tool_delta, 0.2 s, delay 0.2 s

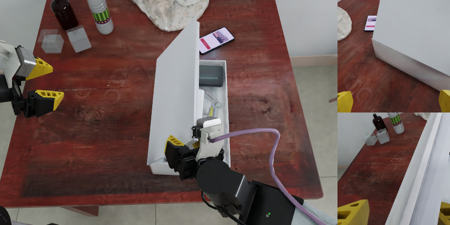R 5 565 218, -48 32 82, 86 37 36, 46. L -283 502 332, 78 47 42, 49 -2 -87, 77. Camera 846, -4 89 45, 100 4 0

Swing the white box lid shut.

R442587483495476550499 L500500500500500500499
